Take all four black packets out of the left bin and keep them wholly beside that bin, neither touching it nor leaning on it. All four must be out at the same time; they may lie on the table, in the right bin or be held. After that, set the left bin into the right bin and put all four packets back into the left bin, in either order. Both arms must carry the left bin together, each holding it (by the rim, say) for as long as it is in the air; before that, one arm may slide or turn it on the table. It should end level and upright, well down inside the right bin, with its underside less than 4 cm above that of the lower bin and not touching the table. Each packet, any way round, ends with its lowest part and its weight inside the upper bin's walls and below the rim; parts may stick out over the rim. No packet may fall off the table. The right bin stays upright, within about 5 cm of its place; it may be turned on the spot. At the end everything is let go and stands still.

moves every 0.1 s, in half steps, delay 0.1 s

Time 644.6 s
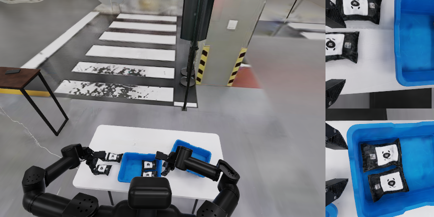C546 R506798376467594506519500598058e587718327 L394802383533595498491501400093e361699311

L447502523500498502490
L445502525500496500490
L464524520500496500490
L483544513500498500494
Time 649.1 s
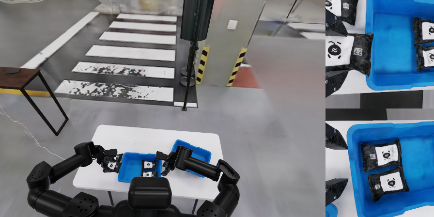C546 R506798376467594506519500598058e587718327 L414800383532595496494498400064e364701315

L575498487
L575498487498502500490
L573498486e517524521
L573498486496500497490e521528522
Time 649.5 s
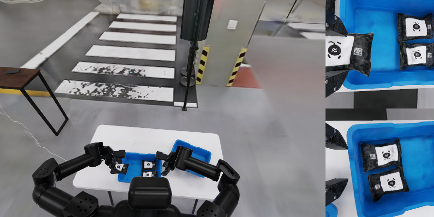C546 R506798376467594506519500598058e587718327 L428799381531595495493496400064e367703320

L572502482
L566520485
L559534486498502500490
L537552486
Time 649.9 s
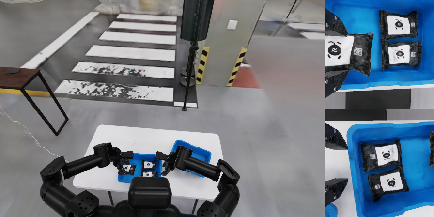C546 R506798376467594506519500598058e587718327 L442801379532595494494496400064e371708325

L516566491
L501572494
L499570494
L497558493
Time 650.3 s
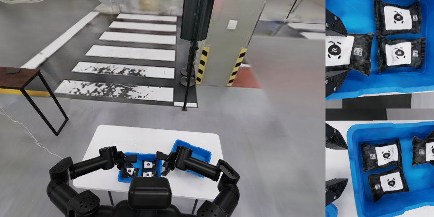C546 R506798376467594506519500598058e587718327 L445813379532594493493495400064e375714328

L499546492
L501526494498500502515
L501512494498500502515
L492484499500500500512
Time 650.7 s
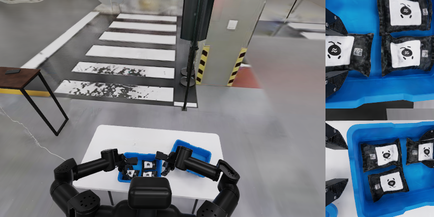C546 R506798376467594506519500598058e587718327 L445821378532595492493494400069e377717328

L486460502500500500505
L477436506
L476422510e473474479
L464432520e477478480
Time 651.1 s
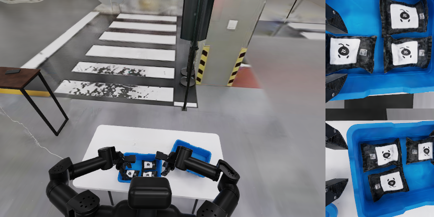C546 R506798376467594506519500598058e587718327 L441811378531595492493494400077e374713327

L461450526504500501500
L451472534506500503500
L448484542506500503500
L444496543503498505505
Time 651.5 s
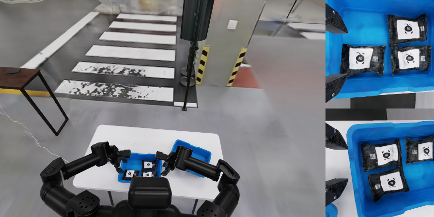C546 R506798376467594506519500598058e587718327 L433802384531595494492496400077e370709324

L444500543505498505505
L444502543506498503506
L442502541506498503500
L440502542505498505500
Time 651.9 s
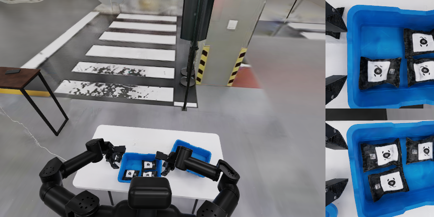C546 R506798376467594506519500598058e587718327 L422802393528596498493500400082e370708324

L444500543505498505500
L446502543505498505500
L448502540
L469500525
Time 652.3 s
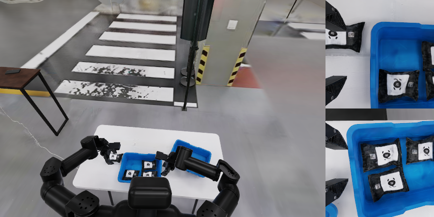C546 R506798376467594506519500598058e587718327 L410802402525597502494503400083e371708325

L474500522504500503505e506512503
L474500524504500503505e506512503
L472504520
L479504517502500500500
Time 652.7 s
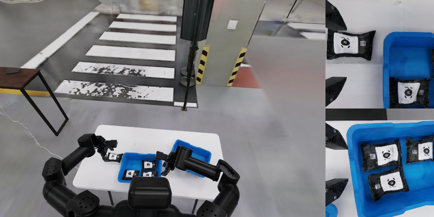C546 R506798376467594506519500598058e587718327 L403802407524597504494505400087e372709326

L483502513
L488500512
L490500510502500502500
L490502510
